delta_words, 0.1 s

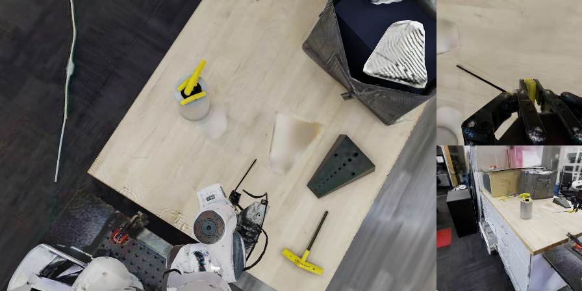R 30 1335 82, 16 97 16, -40 21 -89, 17. Camera 1435, -1 98 20, 100 1 0

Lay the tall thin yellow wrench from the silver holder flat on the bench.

R left 32 down 39 near 2 tipnear 2 ccw 1 tipleft 5 close 16
